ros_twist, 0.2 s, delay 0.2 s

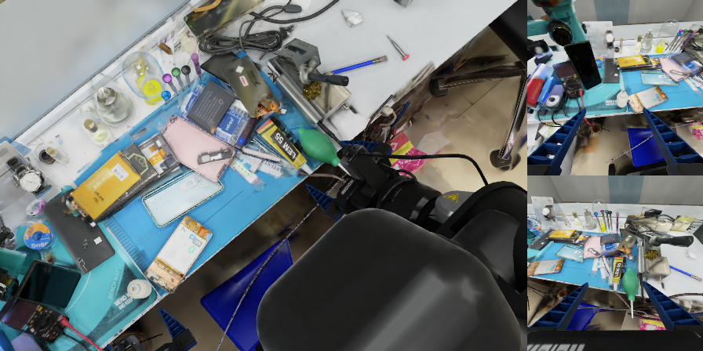R 231 -224 136, 78 11 -61, 14 -99 -1, 101. L 246 225 145, 81 -10 -58, -13 -99 0, 101. Camera 155 13 1157, 14 -13 -98, -68 -73 0

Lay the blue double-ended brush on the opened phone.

right_twist: {linear: {x: 0.030, y: -0.158, z: 0.040}, angular: {x: -0.19, y: 0.23, z: 0.51}}
right_gripper: {position: 0.046}
left_twist: {linear: {x: 0.000, y: 0.000, z: 0.000}, angular: {x: 0.00, y: 0.00, z: 0.00}}
left_gripper: {position: 0.101}
